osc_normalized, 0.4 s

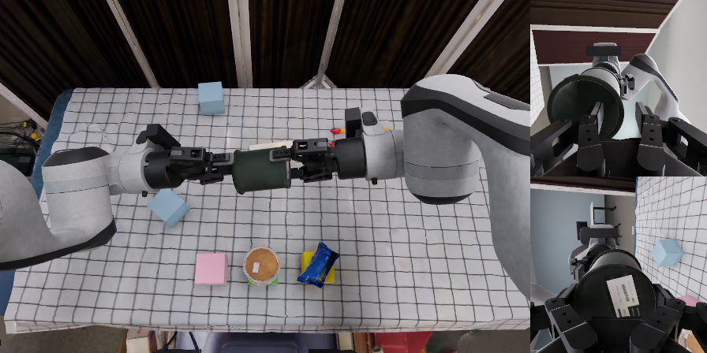R 462 -55 296, 0 97 -25, 0 -25 -97, 81. L 458 40 313, -2 -97 24, 0 24 97, 38. Camera 223 -22 838, 37 -1 -93, 0 -100 1

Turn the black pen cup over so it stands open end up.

[0.000, 0.000, 0.000, 0.000, 0.000, 0.000, 0.05, 0.000, -0.066, 0.018, 0.008, 0.000, 0.004, 0.10]
